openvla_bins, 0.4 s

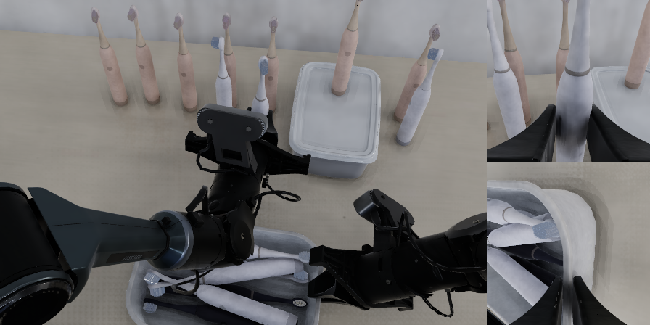R 98 161 683, -63 33 70, 76 45 47, 6. L 20 -59 751, 22 -65 73, 97 20 -12, 23. Camera 727, 0 -55 -84

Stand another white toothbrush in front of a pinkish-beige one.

128 128 128 128 128 128 4 131 123 134 128 128 128 27
